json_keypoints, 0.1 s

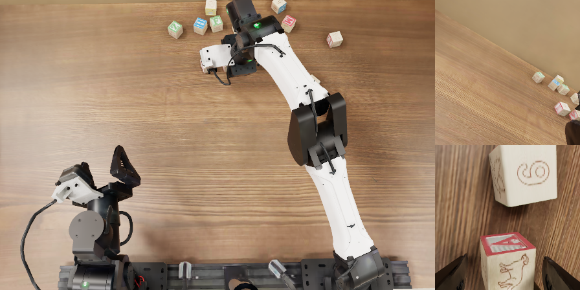R 546 -6 25, 27 26 -93, 93 19 32, 52. L 238 273 169, 98 15 -15, 20 -87 45, 91. Camera 29 33 893, 31 0 -95, -2 -100 -1
{"right": {"points": [514.1, -37.3, 135.9, 512.9, -13.2, 12.9, 579.9, 0.7, 36.3]}, "left": {"points": [120.7, 254.9, 187.9, 249.3, 224.6, 194.5, 226.6, 320.9, 144.2]}}

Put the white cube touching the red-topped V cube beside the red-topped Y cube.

{"right": {"points": [515.2, -32.5, 134.7, 515.0, -9.2, 11.5, 582.0, 5.6, 35.7]}, "left": {"points": [120.7, 254.9, 187.8, 249.2, 224.6, 194.5, 226.6, 320.9, 144.2]}}
